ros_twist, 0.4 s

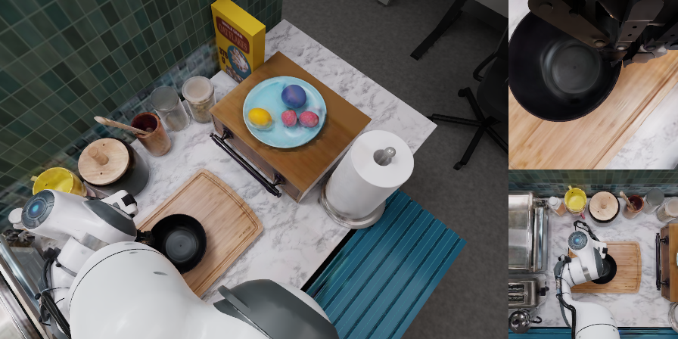R 516 63 85, -13 -10 -99, 76 62 -17, 7. Camera 226 -72 943, 25 -25 -93, -72 -69 0

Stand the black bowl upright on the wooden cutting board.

twist: {linear: {x: -0.002, y: 0.003, z: -0.013}, angular: {x: 0.01, y: 0.01, z: -0.05}}
gripper: {position: 0.000}
